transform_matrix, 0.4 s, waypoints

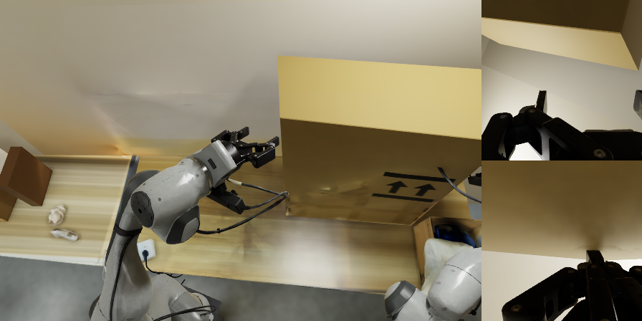R 790 -410 720, 54 77 35, -48 -6 88, 0. L 420 139 918, 85 -36 -37, 23 91 -36, 87. Camera 22 -5 1626, 40 21 -89, 37 -93 -6
right matrix: -0.693 -0.480 0.538 0.790 0.638 -0.060 0.768 -0.410 -0.336 0.875 0.348 0.720; gripper: 0.000
left matrix: -0.468 0.229 0.854 0.420 -0.218 0.906 -0.363 0.139 -0.856 -0.356 -0.374 0.918; gripper: 0.087

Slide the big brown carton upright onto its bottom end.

right matrix: -0.710 -0.483 0.513 0.798 0.632 -0.115 0.767 -0.429 -0.312 0.868 0.387 0.704
left matrix: -0.467 0.230 0.854 0.420 -0.217 0.906 -0.363 0.140 -0.857 -0.355 -0.373 0.918; gripper: 0.088
